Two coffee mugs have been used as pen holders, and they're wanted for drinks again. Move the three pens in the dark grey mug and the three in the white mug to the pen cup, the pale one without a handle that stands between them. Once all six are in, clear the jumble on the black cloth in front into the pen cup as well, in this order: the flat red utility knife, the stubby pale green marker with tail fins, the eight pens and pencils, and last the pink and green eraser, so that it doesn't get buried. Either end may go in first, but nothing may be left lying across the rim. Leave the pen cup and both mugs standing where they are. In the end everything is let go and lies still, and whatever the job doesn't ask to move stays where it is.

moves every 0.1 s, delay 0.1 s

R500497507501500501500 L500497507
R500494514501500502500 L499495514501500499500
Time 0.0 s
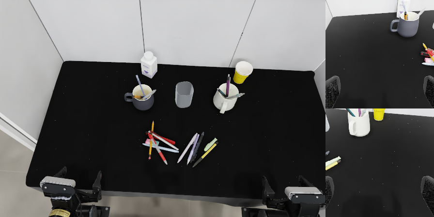C562 R593675288502546589600494501100 L444675293507547588600503491100

R499489527503501504491 L499491528503500498490
R498486538505501506491 L499488539504500497490
R498486538505501506495 L500488538504500497495
R497486540506501507491 L501489540505500497492
R497487542506501507492 L502491542505501496492
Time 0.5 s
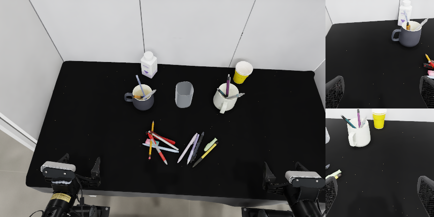C562 R593672299501544590600499499089 L444672303507544590600502491089

R496488542506501507500 L504493543505501496500
R496491544506501508491 L506495544505501496491
R496493545506501508491 L507497545505501496491
R496495544506501507495 L508498544505501496495
R495497544506502507490 L511501544506501496490
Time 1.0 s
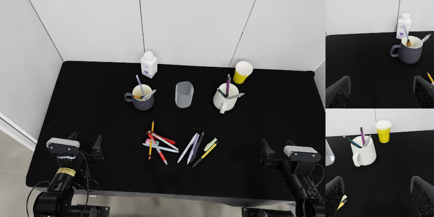C562 R591669316497539592599510499076 L446670320511539592599498489074

R494500545507502508491 L512504544506501496491
R494502543507502508500 L513506542506502497500
R492505542507501508489 L516508540506503497490
R491508542507501508489 L518511538506503496490
R491509540507501508495 L519513536506503496495
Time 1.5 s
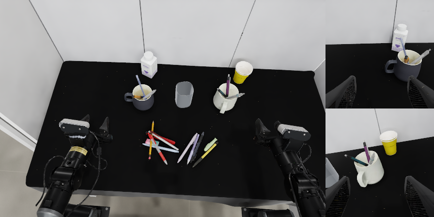C562 R589672334494532595598522498059 L451673337515532593599495485059

R491513538508501509489 L521516533507504496489
R490517537508501510489 L523519531507504495489
R490518534508501510494 L523519528507504495494
R489517528508500508488 L523518522506505496489
R490517522507500507489 L521516516505505496490
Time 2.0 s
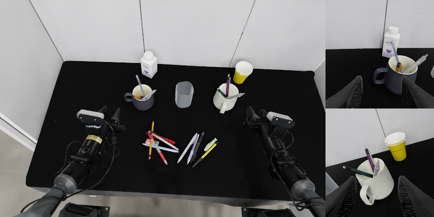C562 R585681349492526596594534498044 L460682350522526594598491480043

R492513517506500506495 L519514512505504496495
R494511513505500505500 L516512509504504497500
R495509510504500505500 L513510507503503497500
R496507507504500504500 L510508505502502498500
R496505506503500503495 L509507503502502498500
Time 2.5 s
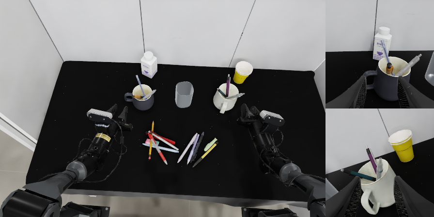C562 R583687355491520598591541500036 L466687354527520594596489474036

R496505505503499502495 L508507503502502498500
R496506504503499502500 L507508503501502498500
R497506504503500502500 L508508502
R496506504503499502500 L509508502501502498500
R496504503 L507506501
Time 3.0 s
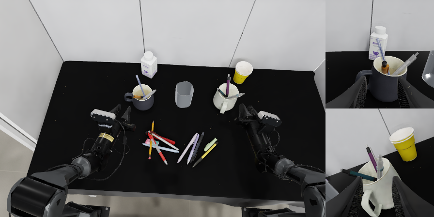C562 R582690357491517598590544501032 L469690355530518594595488472036

R498501501 L504504501
L502502500
R498500500 L501502500
L501502500
L501502500
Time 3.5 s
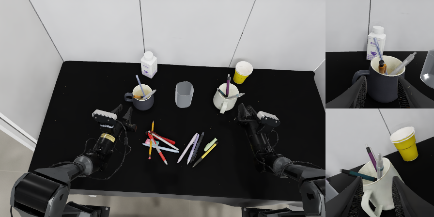C562 R581691358490516598589545501032 L470690356531517594595487471036

L501502500
L501502500
hold
hold
hold
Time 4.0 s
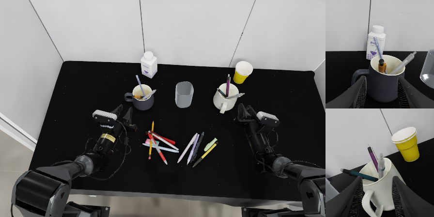C562 R581691358490515598589545503032 L470691356531517594595486471036

hold
L502501505
L503503510
L506504519501500501495
L508503527503501501495
L509502530503501501500
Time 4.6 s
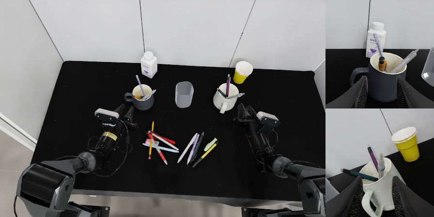C562 R581691358490515598589545503032 L471694359531519593595486471032

L508502530
L506500527
L504499524
L502498517
L501499512
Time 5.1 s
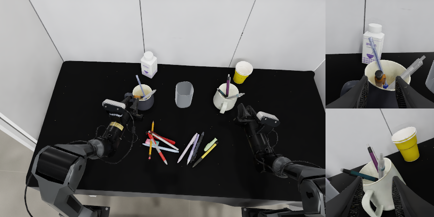C562 R581691358490515598589545503032 L475696369532517593594487470031

L499499507501499500469
L498499505500499501469
L497497504501499500484
L497497504501499500491
L497497504501499500491
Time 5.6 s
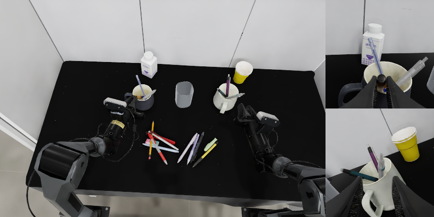C562 R581691358490515598589545503032 L476696370532517593594487470010

L497497504501499501491
L498497503
L498498502
hold
hold
L498495497
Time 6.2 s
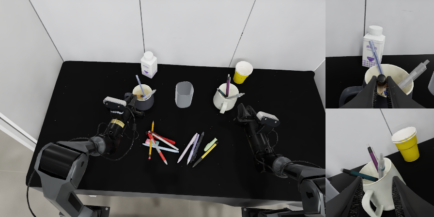C562 R581691358490515598589545503032 L476695371532516593595488470010

L497491494
L495479490498500500491
L494471487496500500491
L496466493490500503491
L499464500485500505491
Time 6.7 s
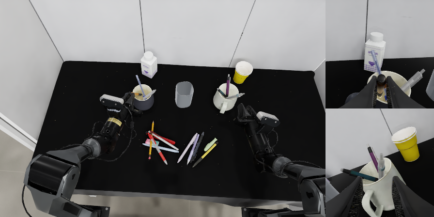C562 R581691358490515598589545503032 L474688369531518593595488471010

L503463508481500507491
L505465512478500508491
L507469514477501508491
L509471513476502508491
L515475515476503508491
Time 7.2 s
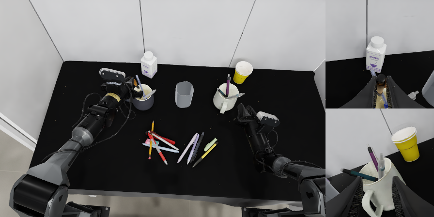C562 R581691358490515598589545503032 L475671375528544585596491473010

L524480515476505509491
L534486511480507507491
L539491508484508505491
L538495505488508504491
L540498503491508503491
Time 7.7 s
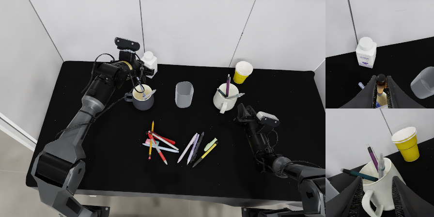C562 R581691358490515598589545503032 L486661383528566570595493468010

L543500502493507501491
L545500501494507500491
L546502501495507500491
L545503500496507499491
L542504499497506499491
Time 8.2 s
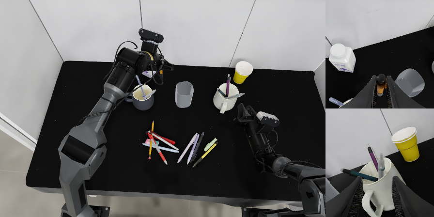C562 R581691358490515598589545503032 L503660386533571562591493459010

L528504498497504499491
L524505497498503498491
L522505497499502498491
L523504497499503498491
L522503497499503498491
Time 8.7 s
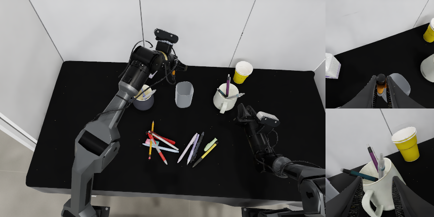C562 R581691358490515598589545503032 L514662386537572559589492454010

L518503497
L514503496499502498491
L513503496
L513503497
L514503497500501498491
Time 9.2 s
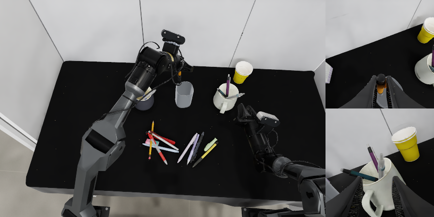C562 R581691358490515598589545503032 L519663387539571558587491452010

L514502497
L510501497
L508500498
L505499499
L505499499
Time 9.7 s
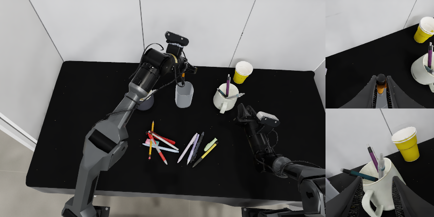C562 R581691358490515598589545503032 L522664386540572557587490452010

L505499499
L505499499
L504498499
L502498499
hold
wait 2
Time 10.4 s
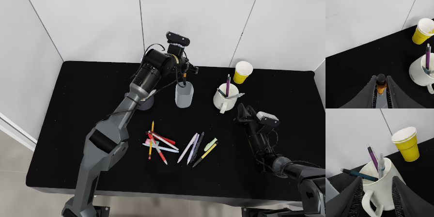C562 R581691358490515598589545503032 L523664386541571558587489451010

hold
hold
hold
hold
hold
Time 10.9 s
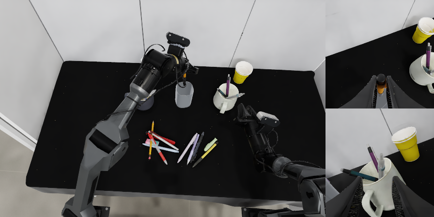C562 R581691358490515598589545503032 L523665386541571557587489452010

L500498500
R500501506 L501503502499500499505
R499503513 L502509504497499499500
R499504525501501499500 L504520506495498500508
R499503535 L505532508493497501500
R499501535 L504543507492498502500
R500499532 L503547506492499503500
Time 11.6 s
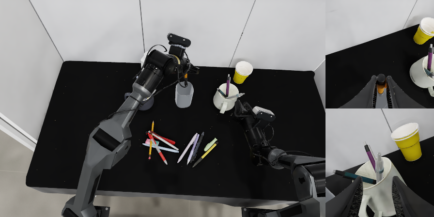C562 R580695365490517598589545502032 L525669387540572556588488454010

R501498523 L502545506494499503500
R501498516 L503542507495499502500
R502498509501500499468 L502537506496499501500
R502498506501500499468 L500533505
R502498504500501499483 L499526504
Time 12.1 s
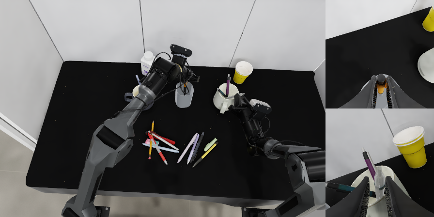C562 R579695372490515598589545503013 L526685388537577551588488455010

R502497504500501499491 L499520503
R502497503500501499491 L498510503
R502498503500501499491 L498504503
R505494500 L498500502500499500514
R507489498 L497500502500499500512
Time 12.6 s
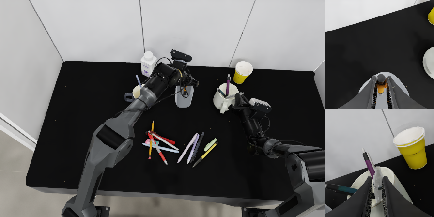C562 R579695373490515598590544503010 L526691389536578550588488455013

R510478495499501499491 L497500502500499500506
R512467493498500498491 L498500502
R506461498494499494491 L496496500
R501459504490497491491 L495492498
R495457509487496488491 L491484492
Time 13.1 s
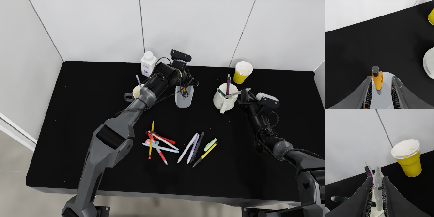C562 R582685372491520598591541500009 L526691389537578551589488455022

R492457511485495486491 L488479487500501500500
R489458509486494486491 L482483484503503502500
R488459507487494488491 L479489483506505503500
R489465505489495491491 L482495486507506503500
R483469505490493491491 L479498487511508504505
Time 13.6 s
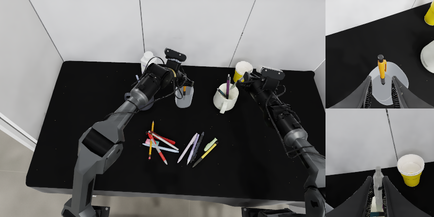C562 R580667378489539592597525501009 L520683383537576553587490453022

R475473507489490490491 L475500486515510505505
R477483506491491492491 L479501489513508504500
R470493505491490493491 L480500490513508504500
R464499506492490494491 L479501488514507504500
R461501507492489495491 L479501488514507505500
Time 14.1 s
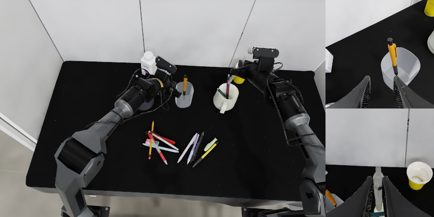C562 R570657382483551585598515510010 L511683378540569561582504442026

R460504507493490495491 L479501488514507506506
R459506508493490495491 L478501489514506507506
R457507508494490496491 L478502488514506507500
R458508507495490496491 L478505489515506507500
R459509506496491497491 L478508491516506508500
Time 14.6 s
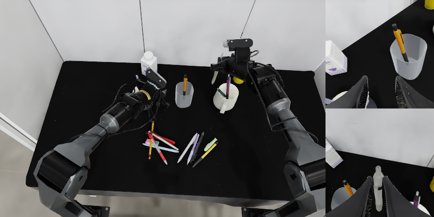C562 R553659387475560576597511524010 L502684372541559569575521437032

R462508505496492498491 L479508492515505508500
R474505502497495499491 L487505495510503505500
R479504500498496499491 L489506497509502505500
R480504499499496500491 L489507497508502505500
R480503499500496500491 L489509497508502506500
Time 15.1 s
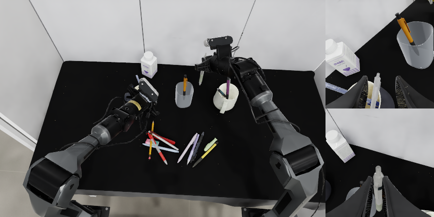C562 R541662389470563571594509532010 L495687369542550576569537438032

R482503499500497500491 L490508497507501504500
R484502500 L491507498506501503500
R488500500500498501491 L493505499505501502500
R490500500 L494504499504501502500
R491500500 L494505498504501502500
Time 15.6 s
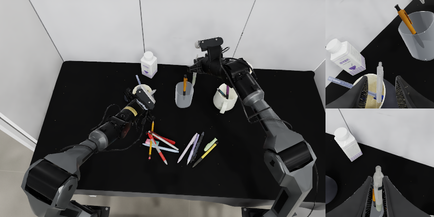C562 R535664389467564570593509536010 L491690368541545579566546440032

R490500499500499501491 L494506498503501502500
R489500499 L494506498503501503500
R493499499 L496504499502501502500
R496498499 L498502499
R498498499
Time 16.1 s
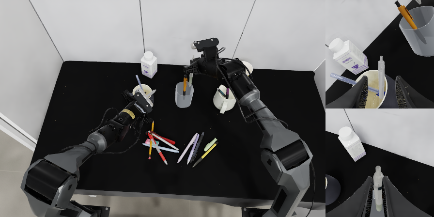C562 R531665389466564569592509537010 L490691367541543580564549441032

R499497500
R499498500 L499502500
R499498500 L499503500
L500502500
hold
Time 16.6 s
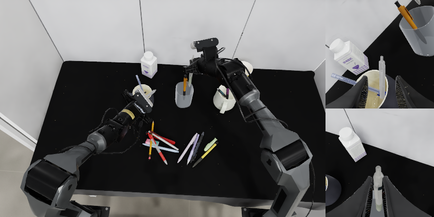C562 R531665389466564569593510537010 L489691367541543581564550441032

hold
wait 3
R500506501501500501505 L502504505
R500513501501500502500 L505506510
R499527502501501502508 L509509518
R500536502501501503500 L513509525502500499500
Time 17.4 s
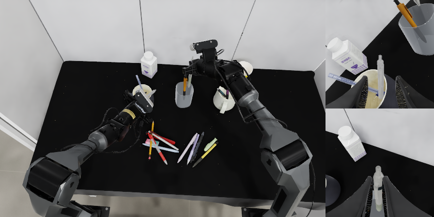C562 R531669389466564569592510537010 L490693369541543580563550441032

R500524502502501503500 L510505520
R501524502 L508504518
R500528502 L508504517
R501522501 L507502514
R501523501 L505501510
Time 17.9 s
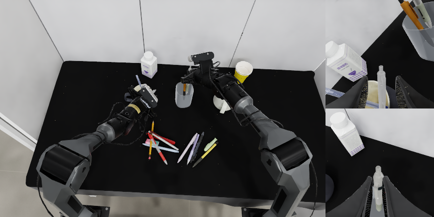C562 R530681389465562570592511537010 L494696376541542581563550441032

R501526502 L504500508
R501525502 L503500506500500499468
R501522501 L502499504500500499468
R502514501 L502499503500500499483
R502507501 L502499503500500500493
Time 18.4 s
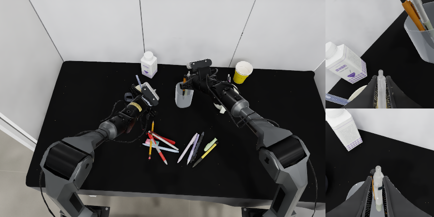C562 R530689390464562570592511537010 L494697378541542581564550441008

R503504501500501500514 L502498503500500500493
R503504500499501500512 L501498502500500500493
R503504500499501500506
R502504500
R502504500
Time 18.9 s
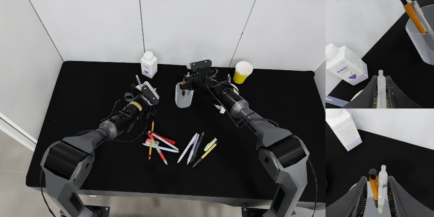C562 R530690390464561570592512536022 L495696378542541581564550442008

R502504500
R502503500 L504497500
R502501501 L507493500
R503497498 L512481499499501499493
R503493495 L515472499499501497493
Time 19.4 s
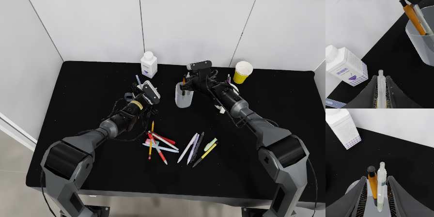C562 R530691389465562570593512536022 L496695379541543580563550441008

R507486489501499500500 L509461500499498492493
R510477484 L503454501499495487493
R516476481506498497500 L493452503498491483493
R521481479509496495500 L487453504498489480493
R516488485507496495500 L488467503499492485493
